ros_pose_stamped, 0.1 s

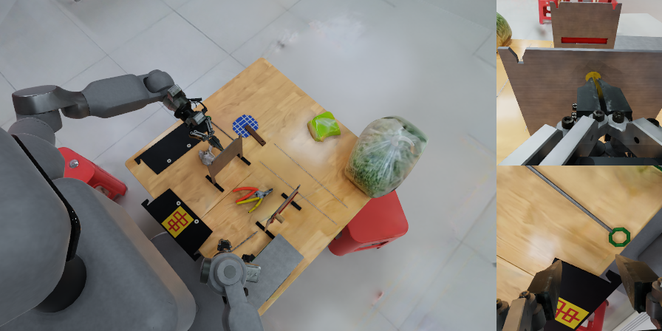R 179 -35 92, 8 29 -95, -79 -57 -24, 52. L 403 202 190, 7 -95 -29, -100 -7 1, 4. Camera 171 -177 1111, 26 28 -93, 73 -68 0
right_pose: {position: {x: 0.1795, y: -0.0355, z: 0.0918}, orientation: {x: -0.885, y: 0.440, z: 0.029, w: 0.148}}
right_gripper: {position: 0.0521}
left_pose: {position: {x: 0.4033, y: 0.2020, z: 0.1900}, orientation: {x: 0.590, y: -0.547, z: 0.433, w: 0.406}}
left_gripper: {position: 0.0040}

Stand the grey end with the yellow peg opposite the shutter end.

right_pose: {position: {x: 0.1811, y: -0.0344, z: 0.0929}, orientation: {x: -0.885, y: 0.440, z: 0.027, w: 0.150}}
right_gripper: {position: 0.0516}
left_pose: {position: {x: 0.4038, y: 0.2022, z: 0.1903}, orientation: {x: 0.590, y: -0.547, z: 0.434, w: 0.406}}
left_gripper: {position: 0.0000}
